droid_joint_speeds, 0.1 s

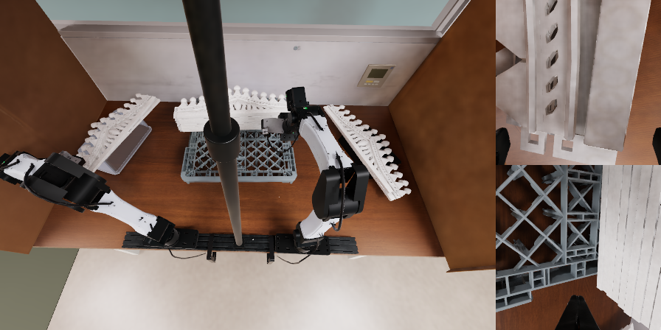R joints 11 92 82 -49 -4 -84, 397 -159 216, 49 16 -86, 86 8 50, 0. L joints 73 113 91 -58 13 82, 168 633 123, 29 10 -95, -19 -97 -15, 93. Camera -145 -47 863, 50 2 -86, 5 -100 0

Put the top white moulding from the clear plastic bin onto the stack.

[0.00, 0.00, 0.00, 0.00, 0.00, 0.00, 1.00, 0.00, 0.01, 0.01, -0.01, 0.03, -0.01, 0.04]
